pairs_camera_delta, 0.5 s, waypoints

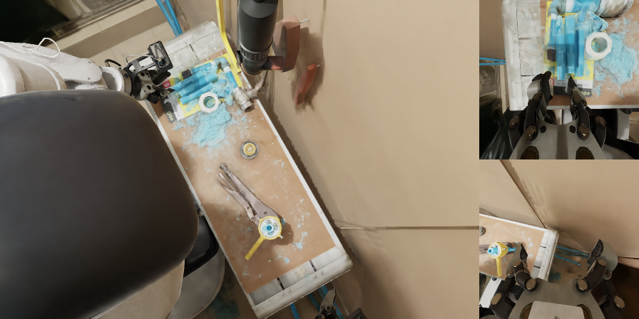R 241 317 824, 60 -46 66, 68 73 -11, 121. L -195 -200 1066, 57 -16 80, 46 87 -15, 29. Camera 1070, 0 -17 -99

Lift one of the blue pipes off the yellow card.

L: position x=+16 y=-5 z=+22 rotation rx=-0.1 ry=+0.0 rz=+0.1 grip=-1
